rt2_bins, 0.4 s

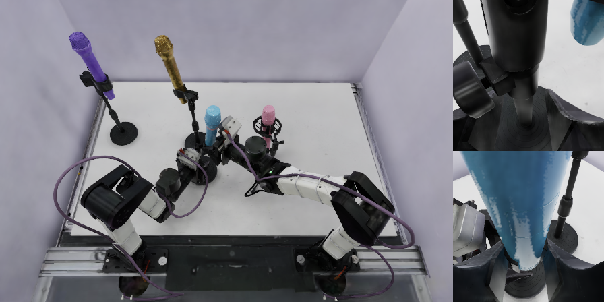R 315 69 205, 57 82 -9, 82 -57 -4, 38. L 329 103 79, 86 -49 -12, -50 -87 1, 48. Camera -162 14 960, 51 0 -86, 0 -100 0

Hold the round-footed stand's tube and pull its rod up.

0 128 127 127 128 129 127 255 129 130 128 128 128 129 255
